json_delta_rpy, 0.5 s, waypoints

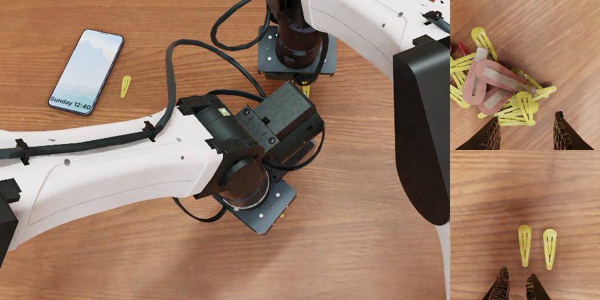R 435 -56 57, 23 3 -97, 1 -100 -3, 14. L 232 -17 50, 16 -14 -98, -62 -79 1, 36. Camera -6 -24 699, 44 8 -90, 7 -100 -6

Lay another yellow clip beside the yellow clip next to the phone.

{"right": {"position": {"x": 0.2, "y": 0.2, "z": 0.0}}, "left": {"position": {"x": 0.1, "y": 0.9, "z": -1.9}, "rotation": {"roll": 0.3, "pitch": -0.3, "yaw": 0.7}, "grip": 0.37}}
